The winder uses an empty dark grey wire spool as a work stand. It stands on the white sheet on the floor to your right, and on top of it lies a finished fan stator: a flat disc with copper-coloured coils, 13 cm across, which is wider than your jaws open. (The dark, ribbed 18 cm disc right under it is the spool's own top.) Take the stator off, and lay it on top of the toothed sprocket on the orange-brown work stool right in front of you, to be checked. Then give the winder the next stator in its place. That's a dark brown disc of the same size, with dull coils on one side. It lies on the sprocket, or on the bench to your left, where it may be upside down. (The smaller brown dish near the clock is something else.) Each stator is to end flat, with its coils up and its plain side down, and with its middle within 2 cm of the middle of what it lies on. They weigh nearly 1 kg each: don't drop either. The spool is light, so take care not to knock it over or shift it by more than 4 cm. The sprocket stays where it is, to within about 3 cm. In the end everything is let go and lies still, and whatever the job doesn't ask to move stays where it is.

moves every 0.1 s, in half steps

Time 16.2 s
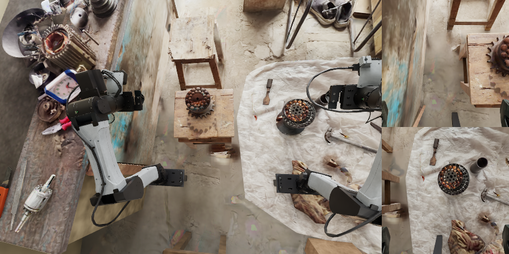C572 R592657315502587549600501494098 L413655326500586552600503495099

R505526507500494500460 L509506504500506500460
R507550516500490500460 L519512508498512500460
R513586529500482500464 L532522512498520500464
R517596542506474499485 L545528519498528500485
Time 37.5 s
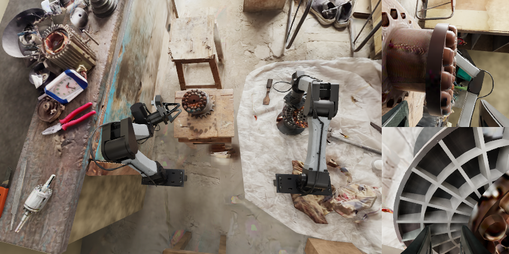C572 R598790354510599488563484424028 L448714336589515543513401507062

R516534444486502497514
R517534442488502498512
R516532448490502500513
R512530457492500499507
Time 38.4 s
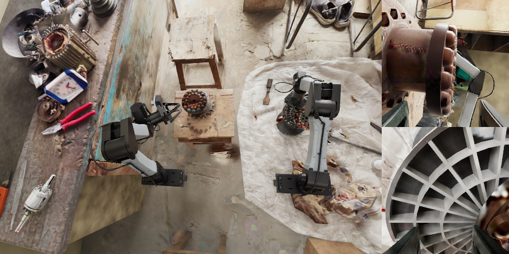C572 R599790354510599489563485424045 L448714336589515543513401507062

R491488535512500500493
R491474537514500501489
R489462537512500502493
R491448527510500502500
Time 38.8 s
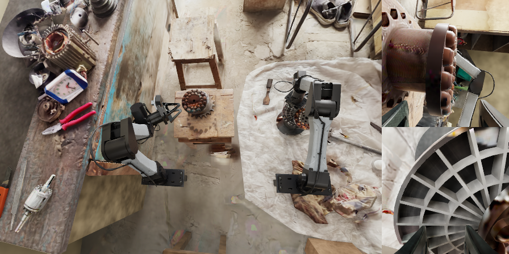C572 R599790355510599490563486424034 L448714336589515543513401507062

R492432521508500501500
R500432510515500509529
R505442495518500513529
R512454478526500523516
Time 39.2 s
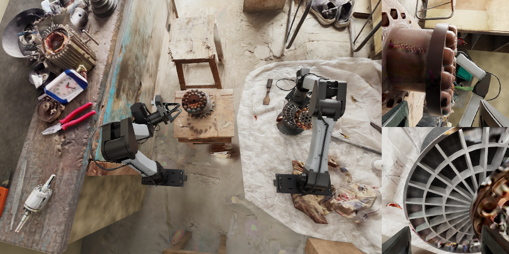C572 R599782354507600494564491424062 L448714336589515543513401507062

R526458478537500531500
R536450480550498540500
R540436493563496544500
R544438492576494551500
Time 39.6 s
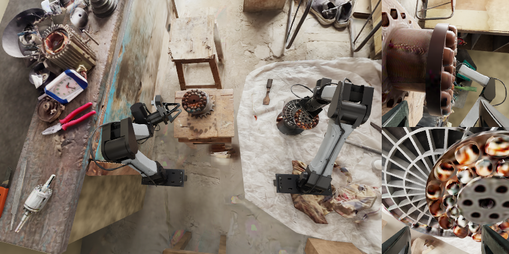C572 R607777341488599508559514420062 L448714336589515543513401507062

R547442486585494554500
R549460475591492558500
R551472465595490558500
R549474464597488557500
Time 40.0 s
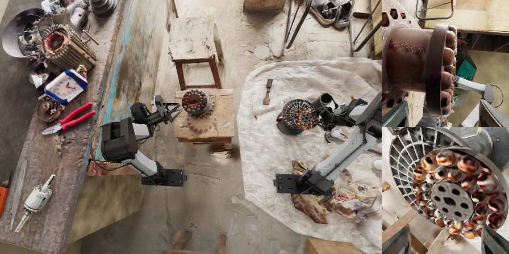C572 R620774331464582543544556430062 L448714336589515543513401507062

R539482456597486559500
R520492457589484557500
R509490463584486554500
R490506476574488548500
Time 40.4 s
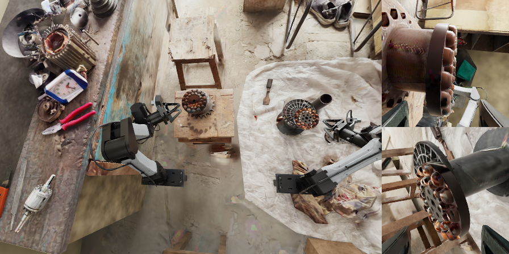C572 R633779322447551568529586459062 L448714336589515543513401507062

R475524483566492549500
R461530489552496546500
R461524489543500545500
R465490493528504536500
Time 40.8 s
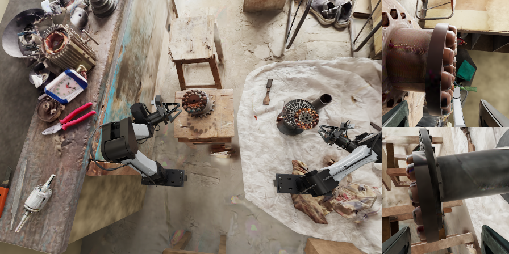C572 R630792320435524572518597483062 L448714336589515543513401507062

R480466498517508528500
R486452499508510522500
R497464506505510515500
R499474506504508513500
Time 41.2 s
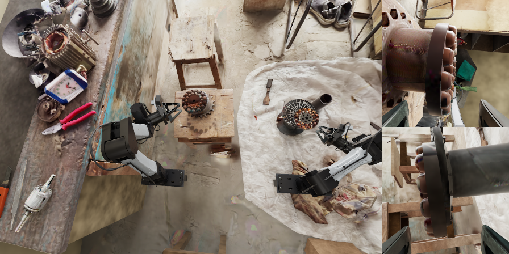C572 R628789319435516574511599488062 L448714336589515543513401507062

R501478506502508511500
R501482504501506508500
R501490504501504506500
R502494502
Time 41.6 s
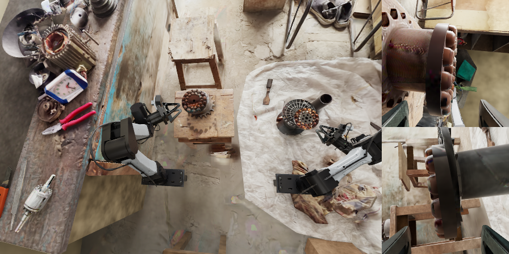C572 R628787320436513576506599488062 L448714336589515543513401507062

R504496503
hold
R498504498
R498506498
R498506498
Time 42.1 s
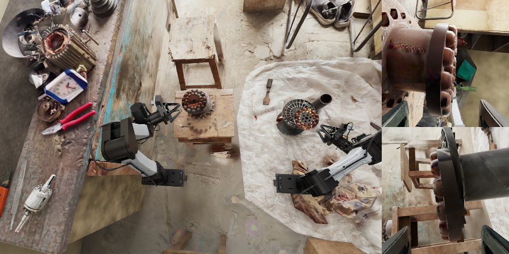C572 R629786320437512576506599489062 L448714336589515543513401507062

R498506498
R494506497
R492506497
R492506497
R483508505 L517504507
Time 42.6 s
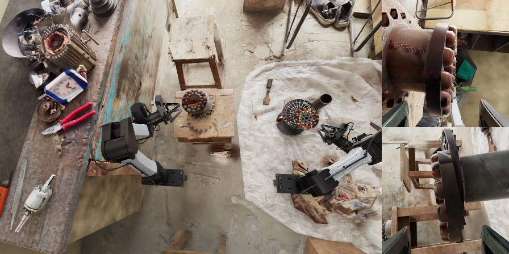C572 R629786321437513576507599489062 L448713336589515543513401507062

R473510515 L532508512
R465512524 L546514517
R473506538 L549512523
R494496542504502491500 L528502524506494503500
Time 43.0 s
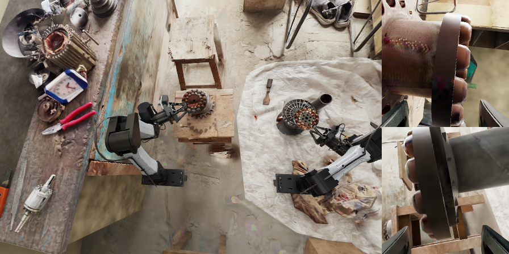C572 R620790320435512575501599484062 L455717336590516540513401510062

R519484538508504487500 L510494520506494501500
R535480533509504485460 L497490518506492501460
R533480529510504488460 L497494514504494501460
R528480525508504489460 L498496512504496501460
